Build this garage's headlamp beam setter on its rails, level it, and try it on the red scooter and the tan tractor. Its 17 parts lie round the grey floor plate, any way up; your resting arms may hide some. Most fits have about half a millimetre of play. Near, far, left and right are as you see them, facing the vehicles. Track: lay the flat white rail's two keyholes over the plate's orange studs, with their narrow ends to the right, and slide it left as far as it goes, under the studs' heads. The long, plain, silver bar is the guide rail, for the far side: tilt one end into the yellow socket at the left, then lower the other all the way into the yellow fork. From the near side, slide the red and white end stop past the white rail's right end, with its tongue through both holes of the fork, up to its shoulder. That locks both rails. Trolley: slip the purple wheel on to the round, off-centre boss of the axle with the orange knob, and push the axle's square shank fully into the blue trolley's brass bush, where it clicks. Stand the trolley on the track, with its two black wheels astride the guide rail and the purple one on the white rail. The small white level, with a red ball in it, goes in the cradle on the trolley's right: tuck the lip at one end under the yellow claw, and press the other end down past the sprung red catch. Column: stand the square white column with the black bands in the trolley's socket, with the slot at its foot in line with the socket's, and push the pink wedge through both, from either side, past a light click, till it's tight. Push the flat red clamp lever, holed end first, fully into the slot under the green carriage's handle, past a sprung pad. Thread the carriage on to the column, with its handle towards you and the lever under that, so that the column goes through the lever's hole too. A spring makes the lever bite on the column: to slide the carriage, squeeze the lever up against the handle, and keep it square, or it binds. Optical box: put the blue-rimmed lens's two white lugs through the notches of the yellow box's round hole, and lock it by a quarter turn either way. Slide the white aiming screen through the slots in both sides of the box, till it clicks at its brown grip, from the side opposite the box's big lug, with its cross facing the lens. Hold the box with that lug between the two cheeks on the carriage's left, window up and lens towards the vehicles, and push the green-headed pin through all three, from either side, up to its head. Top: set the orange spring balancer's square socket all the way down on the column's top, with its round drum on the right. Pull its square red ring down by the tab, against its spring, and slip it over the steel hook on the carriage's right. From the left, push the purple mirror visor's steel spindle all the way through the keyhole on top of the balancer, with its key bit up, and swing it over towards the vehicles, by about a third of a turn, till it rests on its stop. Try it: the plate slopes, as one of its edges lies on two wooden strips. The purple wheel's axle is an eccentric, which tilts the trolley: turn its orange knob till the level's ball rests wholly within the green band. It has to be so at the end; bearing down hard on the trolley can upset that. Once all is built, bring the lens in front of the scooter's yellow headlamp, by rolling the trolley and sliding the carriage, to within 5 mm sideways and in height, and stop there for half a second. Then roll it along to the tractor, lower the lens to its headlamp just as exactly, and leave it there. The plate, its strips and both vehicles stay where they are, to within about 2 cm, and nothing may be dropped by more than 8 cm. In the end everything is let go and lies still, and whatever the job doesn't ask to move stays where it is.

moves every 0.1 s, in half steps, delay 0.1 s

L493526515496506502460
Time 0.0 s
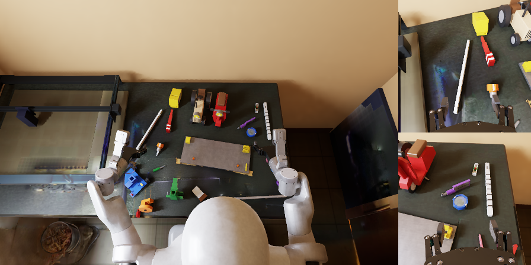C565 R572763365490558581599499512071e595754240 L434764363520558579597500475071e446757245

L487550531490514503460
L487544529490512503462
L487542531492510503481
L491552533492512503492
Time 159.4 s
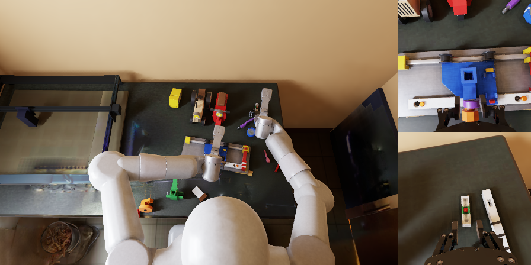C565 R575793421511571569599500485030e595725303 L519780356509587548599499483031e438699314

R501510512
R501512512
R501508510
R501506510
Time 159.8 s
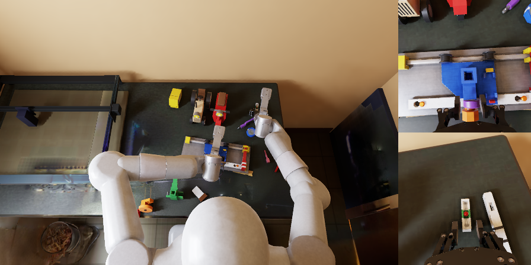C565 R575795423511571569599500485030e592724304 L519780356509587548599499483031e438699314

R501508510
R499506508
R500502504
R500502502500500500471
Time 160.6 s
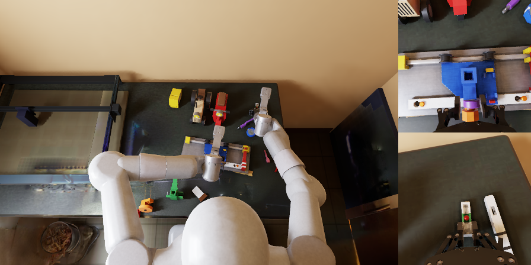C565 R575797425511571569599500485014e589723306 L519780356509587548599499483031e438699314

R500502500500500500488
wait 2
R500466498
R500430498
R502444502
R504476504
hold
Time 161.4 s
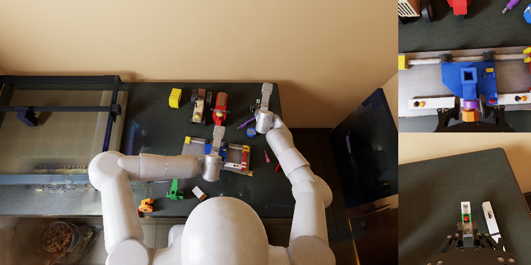C565 R575788425511571570599499485014e594722305 L519780356509587548599499483031e438699314

hold
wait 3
R501492472500498500490
R499484444500496500490
R503486430500494500490
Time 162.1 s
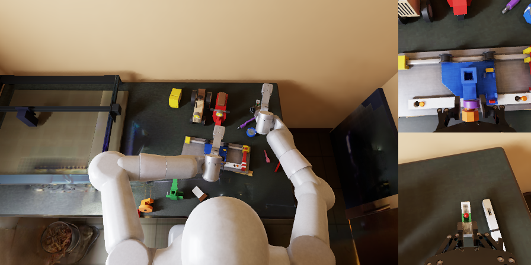C565 R575786422510571570599500486014e597723303 L519780356509587548599499483031e438699314

R503490428498494500490
R501490426498494498490
R501488428500494498490
R499490428500494500490
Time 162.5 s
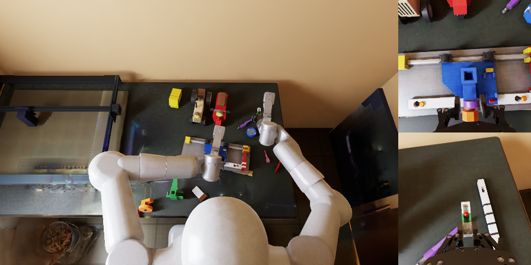C565 R574783408508571570599499490014e610725293 L519780356509587548599499483031e438699314

R501492426500494500490
R501492428e537510447
R501494428498496500490e535508447
R497496423498494500490
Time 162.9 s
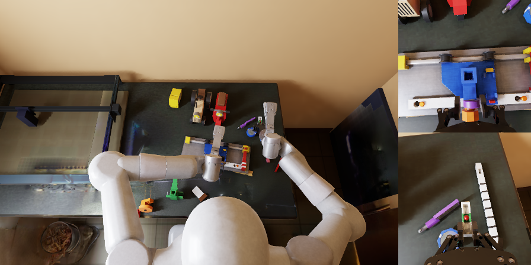C565 R574780394505571570600499493014e618726283 L519780356509587548599499483031e438699314

R501496426
R501496428500496500490
R499498426500494500490
R501500426
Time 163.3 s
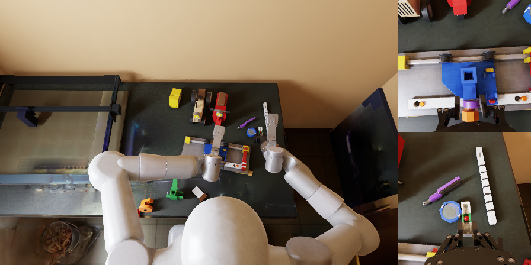C565 R573778380503571571600499497014e625724274 L519780356509587548599499483031e438699314

R501502426498496500490
R499504426498494500490
R501504426e527482450
R499510426500494500490e525480450
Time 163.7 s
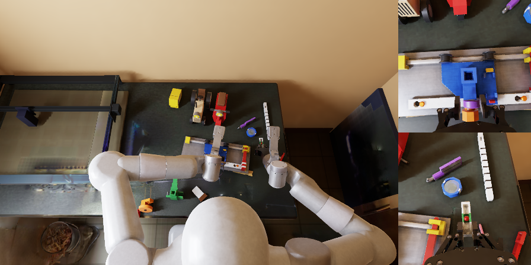C565 R573778365500571570600499500014e632720266 L519780356509587548599499483031e438699314

R497516423498492502490
R501520424496494500490
R501528430498494498490
R498540434498492500490
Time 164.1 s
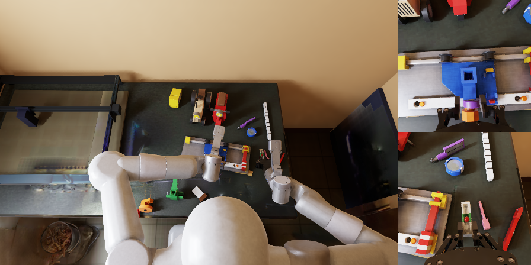C565 R572779352497571571600499505014e636715257 L519780356509587548599499483031e438699314

R500542440498492500490
R502544460498494498490
R498544476
R499538486498496502490
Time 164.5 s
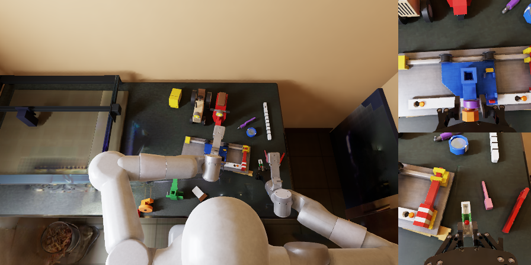C565 R572787343494571570600499510014e638711253 L519780356509587548599499483031e438699314

R497524490
R503522494
R502520498
R500522498
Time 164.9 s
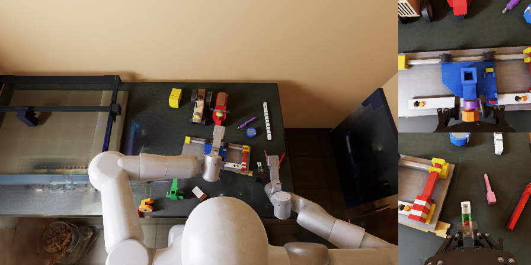C565 R572791342492571570599499511014e638712253 L519780356509587548599499483031e438699314

R498514498
R498514496
R498514498
R498518498
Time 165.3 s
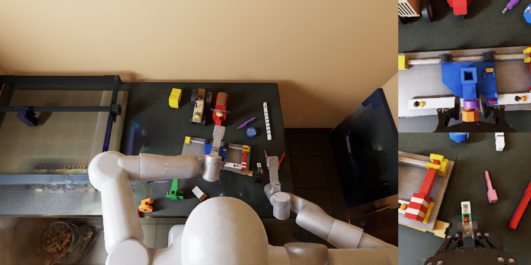C565 R572794342492571570599499511014e637714253 L519780356509587548599499483031e438699314

R498516498
R498510498
R498506498
R498504498
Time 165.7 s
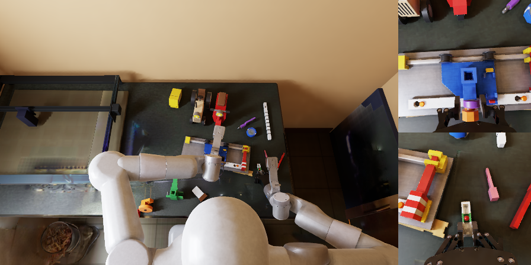C565 R572796342492571570599499511014e637715253 L519780356509587548599499483031e438699314

R498504498
R498504498
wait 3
R500500500500500500514
R500500500500500500513
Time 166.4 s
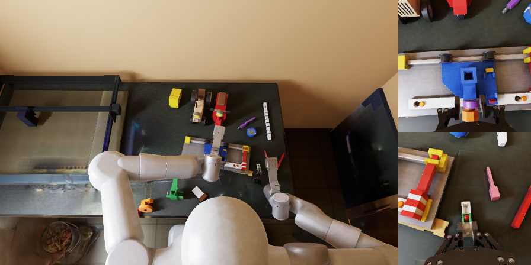C565 R572796341492571570599500511014e637715253 L519780356509587548599499483031e438699314

R500500500500500500511
hold
hold
hold
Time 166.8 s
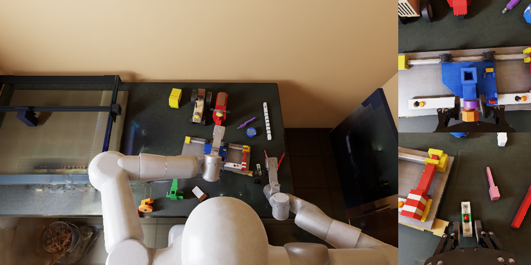C565 R572796341492571570599500511025e637714253 L519780356509587548599499483031e438699314

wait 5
R502482482
R503464466
R506456456
R508454457
R507472472
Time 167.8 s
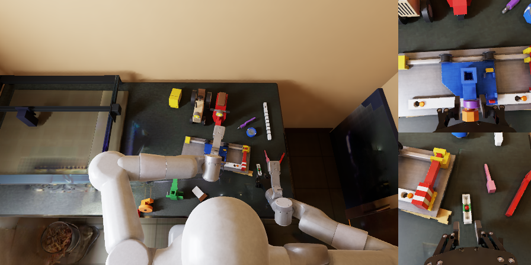C565 R572790335492571570599500511025e639709251 L519780356509587548599499483031e438699314

R505490490
hold
hold
hold
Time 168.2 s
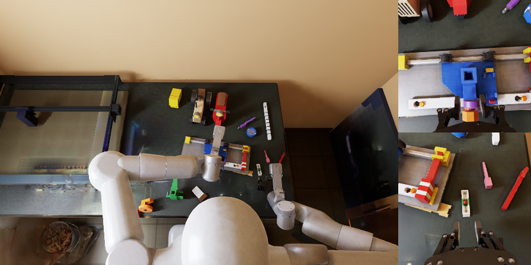C565 R573787332492571570599500511025e640704250 L519780356509587548599499483031e438699314

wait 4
R498498502510488499500
R498498504520476498500
R505506494521470494500
R507506493521470494500
R507506495521470494500
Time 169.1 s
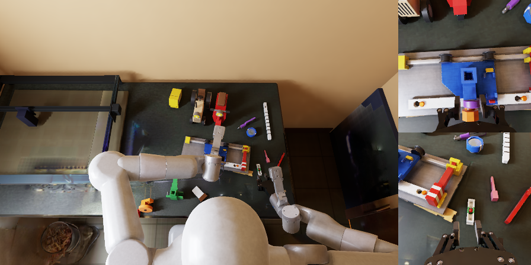C565 R571785334480560577596496528025e641700249 L519780356509587548599499483031e438699314

R509506495521470494500
R506504497519468494500
R506504497517468492500
R506502499519468490500
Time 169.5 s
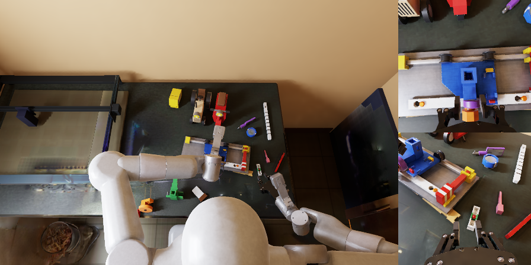C565 R571784334463549579586487548025e642696248 L519780356509587548599499483031e438699314

R506502497519468490500
R506502497517468490500
R506500499517468488500
R506496503517468488500
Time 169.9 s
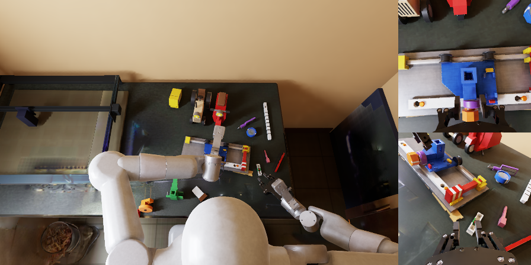C565 R570784333447541574571474565025e642695248 L519780356509587548599499483031e438699314

R506494505517468488500
R505492507517468486500
R505494507518468484500
R503492506518468484500
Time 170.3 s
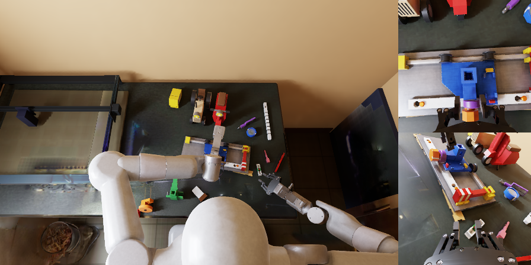C565 R570783332434538564551460576025e642695249 L519780356509587548599499483031e438699314

R503492506516470483500
R501492506516470483500
R501492506516470483500
R503492508516470481500
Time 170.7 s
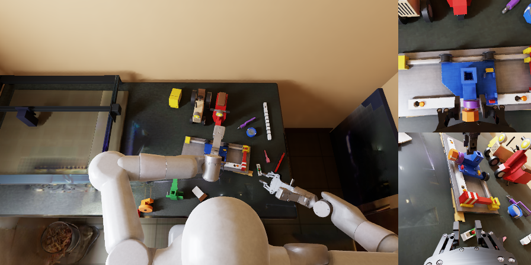C565 R570782332425541552527446580025e642695249 L519780356509587548599499483031e438699314

R503492508516470479500
R501490510516470479500
R501490508516470479500
R501492510516472477500
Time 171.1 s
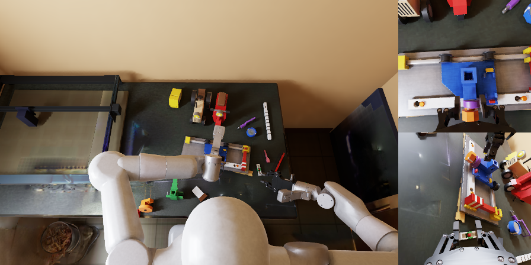C565 R570781331421547539500436577025e642696251 L519780356509587548599499483031e438699314

R501492508516472477500
R499490508516472477500
R499492510514474475500
R497492510514474475500
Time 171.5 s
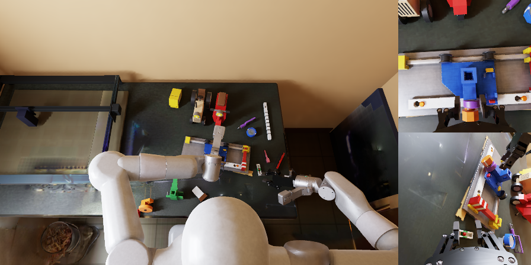C565 R571781332423558528473431568025e642696252 L519780356509587548599499483031e438699314

R497492510516474475500
R497492508516476475500
R495492508517476473500
R497494508517476473500
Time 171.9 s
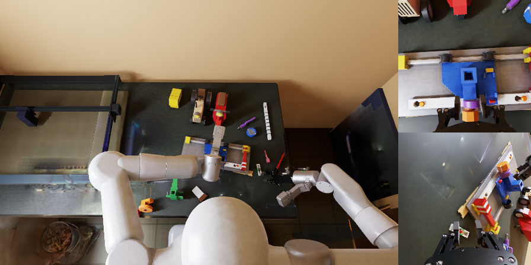C565 R571781332431569521449433554025e642697253 L519780356509587548599499483031e438699314

R497494510519478474500
R497496510519478472500
R495498510519478472500
R495498512519480472500
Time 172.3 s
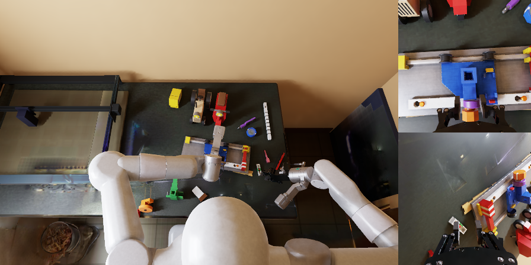C565 R572781333443580519428441536025e642697254 L519780356509587548599499483031e438699314

R495498510519482472500
R495498510519482472500
R495500510519482472500
R493502509521484472500
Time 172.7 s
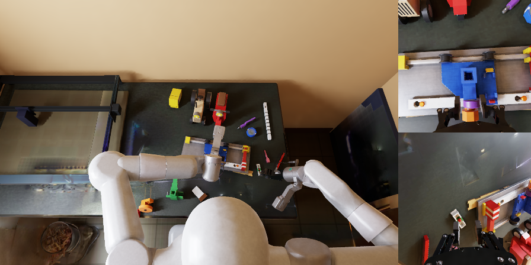C565 R572782334459588523413455518025e641699256 L519780356509587548599499483031e438699314

R493504507521484472500
R493506505519484472500e493528505
R493508507521484472500e491532505
R489512505521486474500
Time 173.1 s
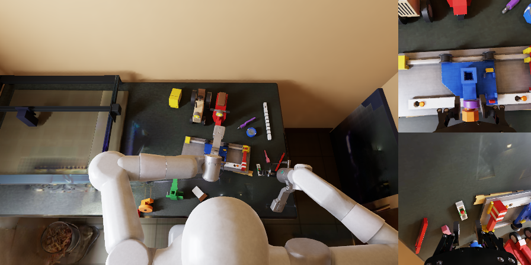C565 R573782337476591533403474502025e640702257 L519780356509587548599499483031e438699314

R492514501521488474500
R492514501521488474500
R490516501520488476500
R490512499513492485500
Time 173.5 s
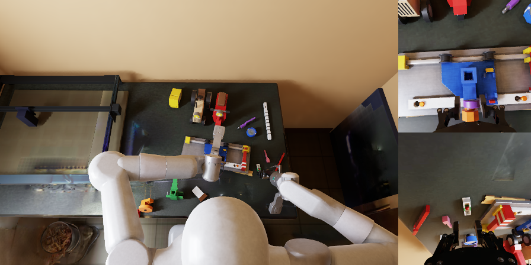C565 R573784339492588547401496490025e639707258 L519780356509587548599499483031e438699314

R490508495
R496504498
R498502500
hold
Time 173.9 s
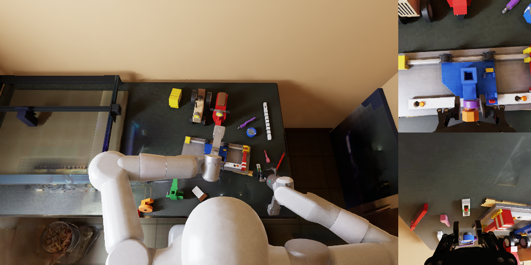C565 R572785338494586550401500488025e638710259 L519780356509587548599499483031e438699314

hold
R497520510
R496534518
R496538518
R497530514
R497524512
